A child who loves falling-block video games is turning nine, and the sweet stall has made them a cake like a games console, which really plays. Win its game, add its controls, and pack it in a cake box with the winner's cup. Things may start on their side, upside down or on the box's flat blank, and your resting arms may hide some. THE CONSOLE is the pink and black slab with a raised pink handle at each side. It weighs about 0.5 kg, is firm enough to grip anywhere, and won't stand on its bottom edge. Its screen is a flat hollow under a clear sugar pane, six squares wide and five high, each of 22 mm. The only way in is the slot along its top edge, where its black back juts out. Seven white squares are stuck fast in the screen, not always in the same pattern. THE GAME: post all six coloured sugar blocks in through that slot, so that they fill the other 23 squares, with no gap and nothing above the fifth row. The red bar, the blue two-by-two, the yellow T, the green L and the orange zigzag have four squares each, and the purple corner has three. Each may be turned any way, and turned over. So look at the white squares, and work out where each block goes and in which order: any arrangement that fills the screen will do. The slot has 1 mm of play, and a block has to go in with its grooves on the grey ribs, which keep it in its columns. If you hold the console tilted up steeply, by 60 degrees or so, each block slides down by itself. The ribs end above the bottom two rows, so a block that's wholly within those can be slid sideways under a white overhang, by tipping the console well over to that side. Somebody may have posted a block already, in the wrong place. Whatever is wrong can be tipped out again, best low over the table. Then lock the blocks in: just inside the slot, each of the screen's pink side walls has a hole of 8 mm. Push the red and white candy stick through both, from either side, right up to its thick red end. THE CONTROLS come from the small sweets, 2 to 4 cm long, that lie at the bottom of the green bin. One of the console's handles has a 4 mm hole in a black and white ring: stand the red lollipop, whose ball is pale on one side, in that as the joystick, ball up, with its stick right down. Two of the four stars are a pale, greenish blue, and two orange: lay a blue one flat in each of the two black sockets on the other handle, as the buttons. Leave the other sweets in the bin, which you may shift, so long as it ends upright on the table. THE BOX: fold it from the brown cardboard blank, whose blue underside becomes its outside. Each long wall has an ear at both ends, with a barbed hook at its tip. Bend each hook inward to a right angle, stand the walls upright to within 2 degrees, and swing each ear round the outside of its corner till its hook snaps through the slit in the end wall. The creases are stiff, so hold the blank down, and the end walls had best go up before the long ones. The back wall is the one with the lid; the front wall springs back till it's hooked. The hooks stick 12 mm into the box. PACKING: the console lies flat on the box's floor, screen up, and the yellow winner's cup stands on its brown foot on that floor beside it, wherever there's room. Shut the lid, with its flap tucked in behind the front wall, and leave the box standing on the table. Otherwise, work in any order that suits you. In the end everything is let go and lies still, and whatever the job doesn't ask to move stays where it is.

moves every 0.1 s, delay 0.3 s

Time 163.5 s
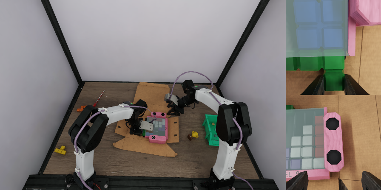C547 R539677380439578508515502599055 L497696348523597496488499401020

L507500501
L505500502
L505500502
L505500502
L505500502
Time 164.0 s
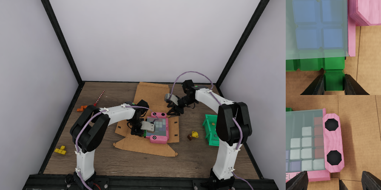C547 R539677380439578508515502599055 L499696348522597495489498401020

L505500502
L505500502
L505500502
L504500502
L503500502
L503500502
L503500502
R502504489500499501500 L503499500502499499500
R504509478500498503500 L503498499502497499500
R506515466500496505490 L502498499502497499500
R507514462502495507490 L502498499501497499500
R505509468504495507492
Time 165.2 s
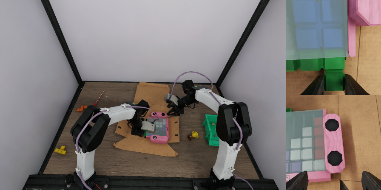C547 R539678378439579508515502599055 L499696348522597496489498401020

R504511469505495508493 L499498500
R502513469506495508494 L499498500
R501511476505495507500 L499498500
R495514487505496506500 L499498500
R489515499506496505500 L499498500
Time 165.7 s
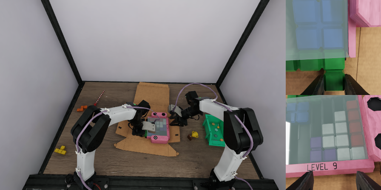C547 R543685362435576503512507599042 L500696347522597496491498400020

R487521502505497504500 L499498500
R486527501503498503500 L498498500
R488523500 L503498500
R491517499 L508498500
R494510499 L513498499
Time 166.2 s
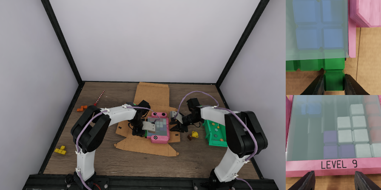C547 R542691358432573505509502600041 L500696347522597496491498400020

R495510499 L518498499
R495510499 L517498499
R495510498 L513498501
R496511497 L507498502
R496511497 L504498503
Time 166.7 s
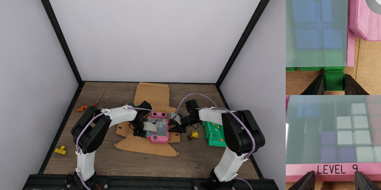C547 R541693358430572506509501600041 L502696347522597498493499400020

R496511497 L497498504
R496511497 L491498505
R502499497 L491498505
R509486497 L492499503
R510476507497500498504 L493499502
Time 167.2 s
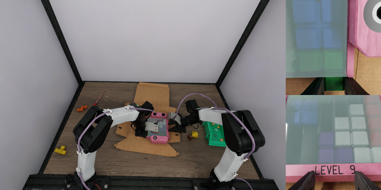C547 R541693359430571506509500600041 L504696346522597497493499400020

R508464519498499497500 L494499502
R505462526501499497500 L494499502
R501472527499498495508 L494499502
R501489521495499494508 L494499502
R500498521494499493505 L494499502
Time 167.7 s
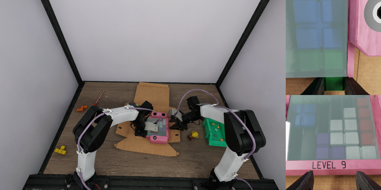C547 R542686362431572506509501600044 L503696347523597497492499400020

R499503518494499493500 L494499501
R499504511495499493500 L495499500
R500503510496499494505 L497499499
R500504508497499495505 L498499498
R499504508497499495500 L498499498
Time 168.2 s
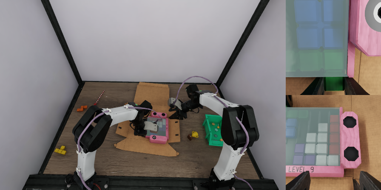C547 R541677373433574506509500600051 L502696347523597497491499400020

R499505508497498495500 L498499498
R498505507497498496500 L498499498
R498505507498498496500 L498499498
R498505506498498496500 L498499498
R498506505498498496500 L498499498
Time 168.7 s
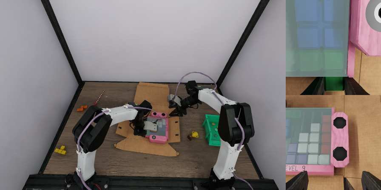C547 R542676378435576505510501600055 L502696348523597497491499400020

R499506503498499496500 L498498498
R499508501498499497500 L498499498
R499508499498499497500 L498499499
R499508500498499497500 L499498499
R499508500499499497500 L499498499
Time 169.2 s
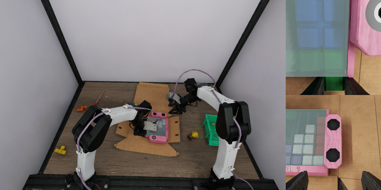C547 R541675380436577505509501600055 L502696347524597497491499400020

R499508500499499498500 L499498499
R499508500499499498500 L499498499
R499508500 L499498499
R499508500499499498500 L498498499
R498508500499498498500 L498499499
R499508500499499498500 L499499499
R499507500 L499499499
R499507500 L499499499
R499506500 L499499499
R499506500 L499499499
R499506500 L499499499
R499506500 L499499499
R499506500
R499506500
R500505501
R500503501
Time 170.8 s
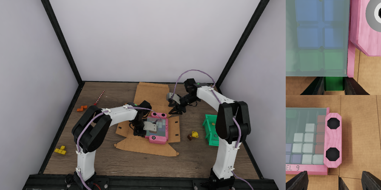C547 R541675380437578504509502600055 L502696347523597497491499400020

hold
hold
hold
L499500501501500500514
L500499501501500500513
L500500500501500500510
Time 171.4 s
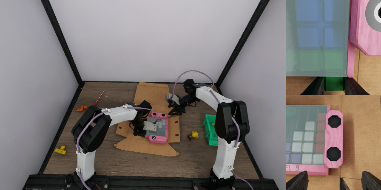C547 R541677379438578503509503600055 L502696347523597497491499400020

L499504500
L498509499
L498510499
L488508500498501502500
L477505501498502502500
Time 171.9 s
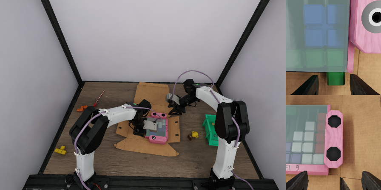C547 R541677379438578503509503600055 L502694348525597499491501400032

L472510501498503502500
L471515500498503502500
L481517498497504502495
L491517496497504501495
L498512498498503500490
L498512498498502500490
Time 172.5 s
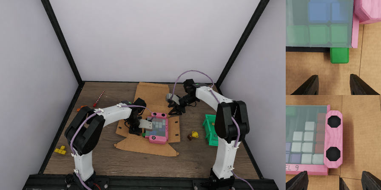C547 R541677380438578503509503600055 L495693349524597499492501400032

L498512499498501501490
L498512499498501501490
L499511500498501500491
L499511500498501500493
L498511499498501501495
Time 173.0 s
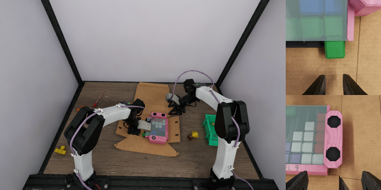C547 R541677380438578503509503600055 L494694348524597498490501401016

L498511500498501501495
L498511500
L498511500
L498511500
L498511500
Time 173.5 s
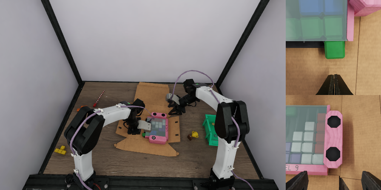C547 R541677380438578503509503600055 L494694348524597498490501401000

L504512498
L510512497498501501500
L511511497
L514507498
L516504499
L517502501
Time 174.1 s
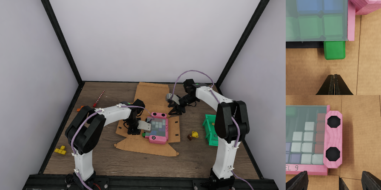C547 R541677380438578503509502600055 L494696348523597497489500401000

L517501503
L518499505
L518499505
L516499504
L513500504
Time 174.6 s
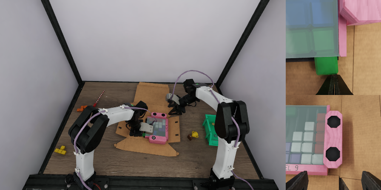C547 R541677380438578503509502600055 L497697346522597495487498401000

L509501504
L508501504
L508501504
L508501504
L508500504
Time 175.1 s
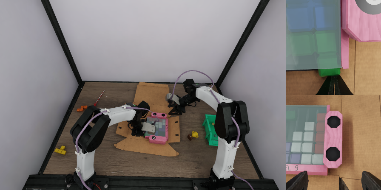C547 R541677380438578503509502600055 L500697346523597495487498401000

L508501504
L507500504
L505500504
L505500504
L505500504
L504500503
L504500503
L504500503
L504500503
L504500503
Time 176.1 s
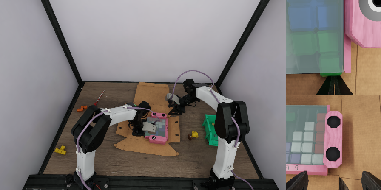C547 R541677380438578503509502600055 L501697347523597495488498401000

L503500502
L503500502
L503500502
L503500502
L503500502
L503500502
L503500502
L502500502
L501500502
hold
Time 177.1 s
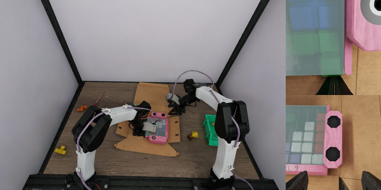C547 R541677380438578503509502600055 L501697347523597496488498401000

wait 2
L493488502
L487476504
L473461505501499500505
L459449504500498500505
L448452507500492500508
L446462507500487500508
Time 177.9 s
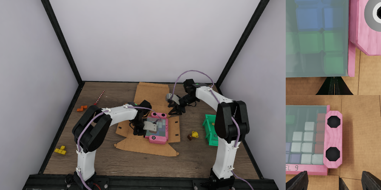C547 R541677380438578503509502600055 L502695348524597496489499401000

L458480501498489501506
L459492500497486502500
L457498500496482502500
L464499498496485502500
L459497501497481501509
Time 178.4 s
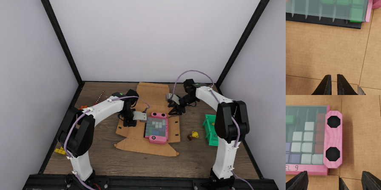C547 R541677380438578503509502600055 L487682355526597503503503400005

L459497502498479501509
L465498499497483501506
L461498502498480501505
L460498505499479501505
L467498501499483501500
